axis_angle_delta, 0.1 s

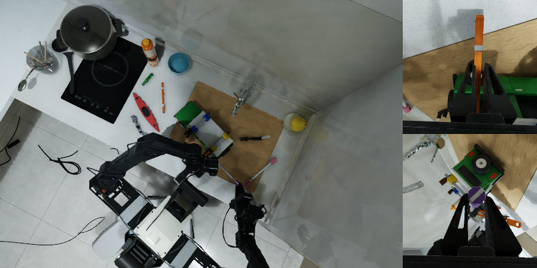R 330 -136 166, 60 59 -53, -69 6 -72, 17. L 271 66 118, 0 -1 -100, 9 100 -1, 8. Camera 237 8 1458, 12 10 -99, 65 -76 1

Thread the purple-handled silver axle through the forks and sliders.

right position: 0.1 0.7 0.0; rotation: -0.93 0.08 0.36 0.2; gripper: 0.0
left gripper: 0.0
